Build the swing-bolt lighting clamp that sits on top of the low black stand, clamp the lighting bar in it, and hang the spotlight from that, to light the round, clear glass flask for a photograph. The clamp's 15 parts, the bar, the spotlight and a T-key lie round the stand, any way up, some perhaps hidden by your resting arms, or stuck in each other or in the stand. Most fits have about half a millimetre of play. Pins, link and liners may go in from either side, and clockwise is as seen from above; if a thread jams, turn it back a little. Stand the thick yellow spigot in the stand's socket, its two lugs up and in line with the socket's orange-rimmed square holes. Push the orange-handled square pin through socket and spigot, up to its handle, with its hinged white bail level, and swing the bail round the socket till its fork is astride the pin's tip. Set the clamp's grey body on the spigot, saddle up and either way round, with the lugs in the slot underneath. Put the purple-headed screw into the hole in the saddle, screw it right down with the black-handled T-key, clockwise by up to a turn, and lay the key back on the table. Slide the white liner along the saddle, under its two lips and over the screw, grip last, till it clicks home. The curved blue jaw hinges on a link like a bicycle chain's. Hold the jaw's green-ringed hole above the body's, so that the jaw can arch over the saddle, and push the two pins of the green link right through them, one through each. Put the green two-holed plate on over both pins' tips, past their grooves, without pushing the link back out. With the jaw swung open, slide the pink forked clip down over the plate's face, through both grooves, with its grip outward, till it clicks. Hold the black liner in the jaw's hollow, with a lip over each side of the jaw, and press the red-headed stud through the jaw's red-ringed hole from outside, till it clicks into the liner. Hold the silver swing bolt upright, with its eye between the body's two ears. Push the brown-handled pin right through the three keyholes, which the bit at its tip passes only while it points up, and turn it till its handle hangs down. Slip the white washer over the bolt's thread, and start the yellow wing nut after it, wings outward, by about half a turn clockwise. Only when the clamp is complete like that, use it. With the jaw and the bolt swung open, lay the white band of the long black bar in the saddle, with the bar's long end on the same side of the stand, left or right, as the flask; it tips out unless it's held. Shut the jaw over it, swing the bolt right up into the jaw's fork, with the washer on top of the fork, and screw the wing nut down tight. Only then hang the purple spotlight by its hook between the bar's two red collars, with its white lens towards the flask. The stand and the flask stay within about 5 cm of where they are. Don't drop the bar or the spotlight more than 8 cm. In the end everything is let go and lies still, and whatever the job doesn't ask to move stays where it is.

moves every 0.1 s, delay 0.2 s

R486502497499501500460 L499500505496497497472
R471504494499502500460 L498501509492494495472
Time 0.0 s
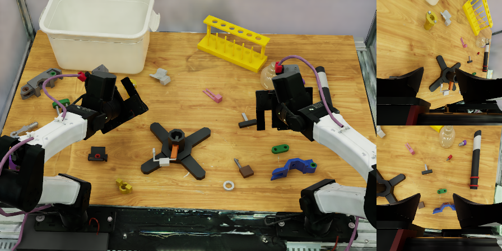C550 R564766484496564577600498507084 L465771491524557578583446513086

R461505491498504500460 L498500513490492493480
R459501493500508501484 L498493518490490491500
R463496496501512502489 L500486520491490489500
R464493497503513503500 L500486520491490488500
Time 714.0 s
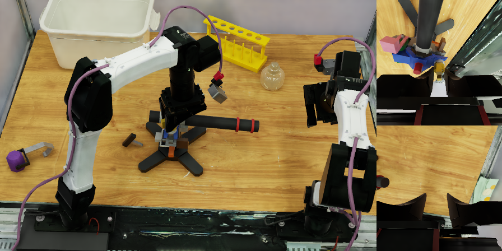C550 R591765481493583556599499514055 L492759470504600493521492403027

L498501499501561498490
L497500498501562498490
L497499499501562497490
L497500499501562498490
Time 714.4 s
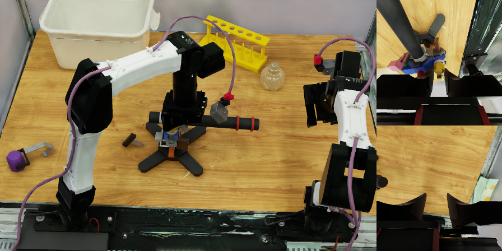C550 R591765481493583556599499514055 L492759471501600491469492405027

L498500499501563498490
L498500499502563498490
L498500500502563498490
L498500500502562498490
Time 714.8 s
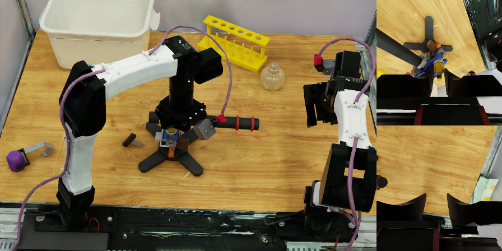C550 R591765481493583556599499514055 L492760471499600491424493435027

L499500500501547499490
L498500499501531500490
L498500499501518500490
L497500498501511500490
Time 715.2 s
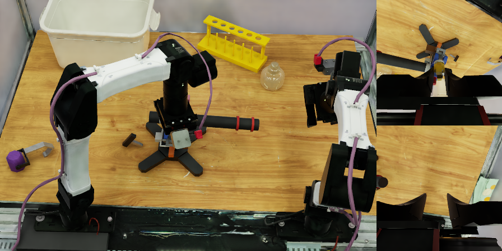C550 R591765481493583556599499514055 L493760472498600493403496475027

L496500498501507500490
L496500498500505500490
L496500499500503500490
L497500499
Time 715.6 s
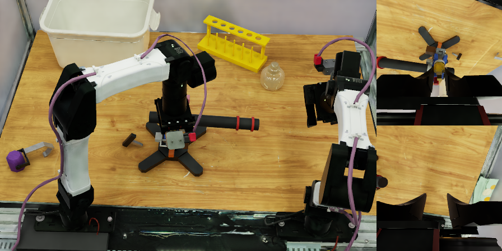C550 R591765481493583556599499514055 L493760472498600493402496482027

L497500498
L498500498
L498500498
L498500499
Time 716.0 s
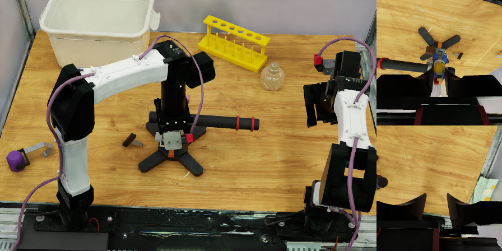C550 R591765481493583556599499514055 L493760472498600494401497485027

L498500499
L498500499
L498500499
L498500499
L498500499
L498500499
L498500499
hold
L499500499500500501514
L499500499500500501512
L499500499500500501511
hold
L502500502
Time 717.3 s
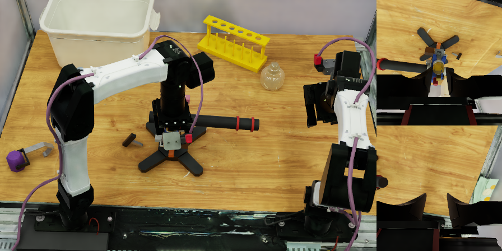C550 R591765481493583556599499514055 L492760471496600493401495485038

L502500502
L502500502
L502500502
L502500502
L502500502
L502500502
L502500501
L502500501
L502500501
L502500501
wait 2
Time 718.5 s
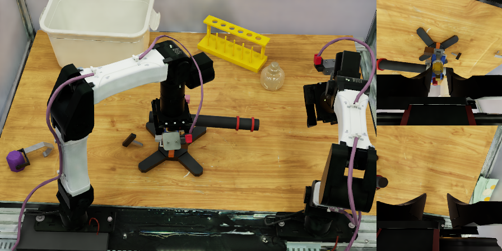C550 R591765481493583556599499514055 L492760471496600493401495484038

hold
L501489501500500500505
L501478501500500500505
L497469506502494499500
L490468509503489500500
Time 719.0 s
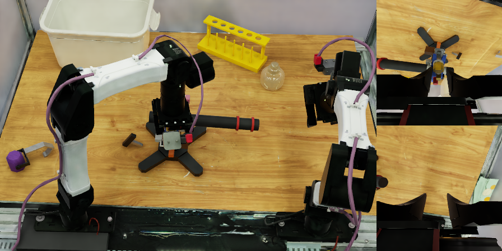C550 R591765481493583556599499514055 L494757472498600495401498484042

L484481507502483502500
L481490506501478503500
L482497504499474503500
L484498503499472502500
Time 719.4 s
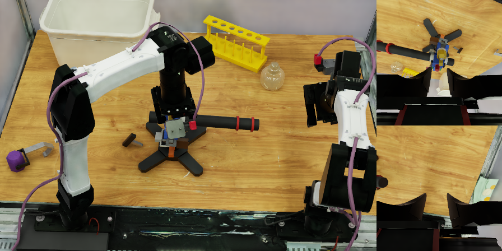C550 R591765481493583556599499514055 L493749474502600499403501474042

L486498503499471501500
L487499503499470501500
L487499502499470501500
L488500502499469501500
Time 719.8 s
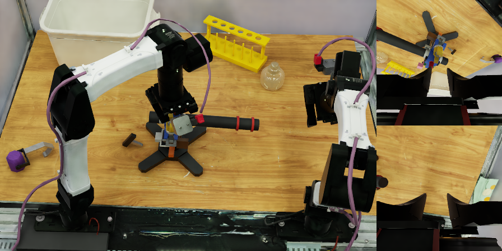C550 R591765481493583556599499514055 L490748475502600500413501451042

L489500501498469501500
L490501501498469500500
L491501500498469500500
L491501499498469500500
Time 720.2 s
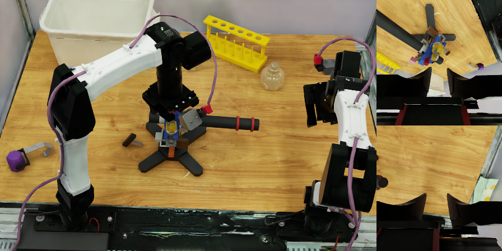C550 R591765481493583556599499514055 L487748475502600500429502429042

L493500499498469500500
L494500499498469500500
L494501498498468500500
L494501498498468500500
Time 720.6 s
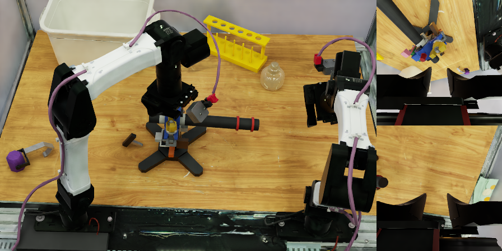C550 R591765481493583556599499514055 L485748474503600501454502411042

L494501497498468500500
L495501498498469500500
L496501498498469500500
L497500498498469500500
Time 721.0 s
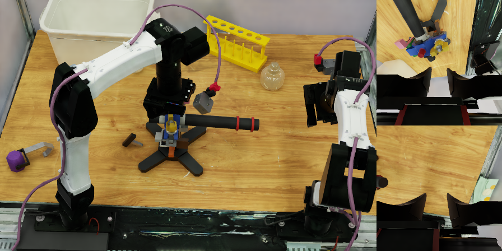C550 R591765481493583556599499514055 L484748473503600501477502403042

L498500498498469499500
L498500497498469499500
L499501497498469499500
L500501498498469499500
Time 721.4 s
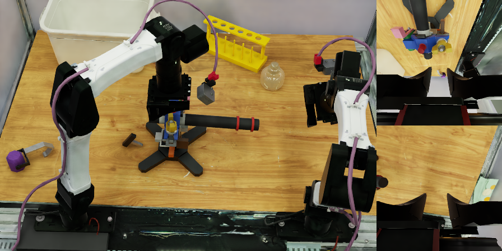C550 R591765481493583556599499514055 L483748472503600501508501400042

L502501498498468499500
L503500499498468499500
L503500499498468499500
L503500499498469499500
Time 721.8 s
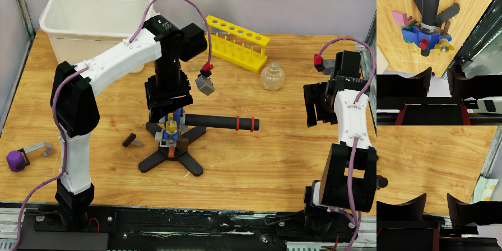C550 R591765481493583556599499514055 L484748471503600502532501405042

L503500499498469499500
L504500499498469499500
L505500499497469499500
L505501500497469499500
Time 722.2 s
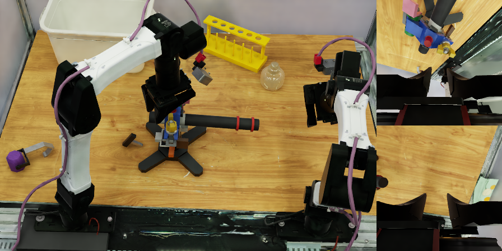C550 R591765481493583556599499514055 L485748470503600503556500417042

L505501500497468499500
L506500500497468499500
L507500501498469498500
L508500502498469498500
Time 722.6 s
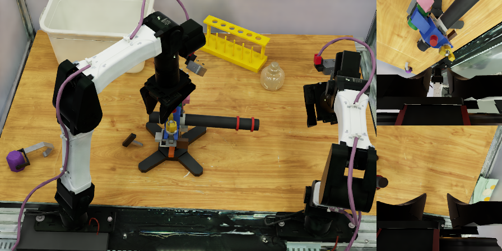C550 R591765481493583556599499514055 L486748470503600503577500436042

L508500502498469498500
L508500503497469498500
L509500504497469498500
L509500505497469498500
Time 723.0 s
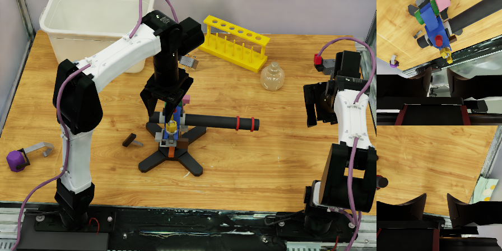C550 R591765481493583556599499514055 L488748470503600503591499460042

L509500505497469498500
L509500505497470498500
L509500505498471499500
L508500505497473499500
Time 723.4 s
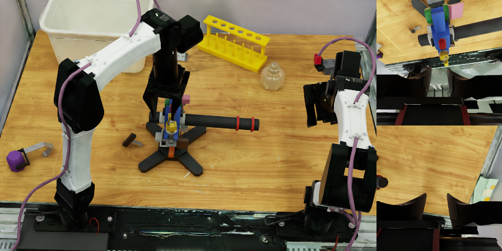C550 R591765481493583556599499514055 L490748471503600504599498486042

L507502505498476499500
L506504505498478499500
L504507503498484499500
L503510501498490499500
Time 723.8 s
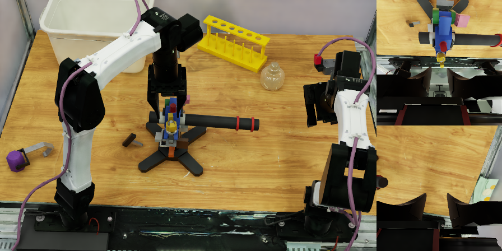C550 R591765481493583556599499514055 L492748471503600504599497510042

L501513499498494500500
L501513499498497499500
L502511499
L502508499
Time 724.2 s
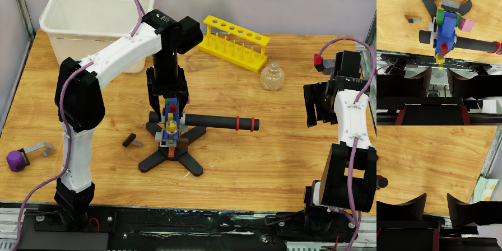C550 R591765481493583556599499514055 L493751471501600502599499516042

L501505499
L501502499
hold
L500499498
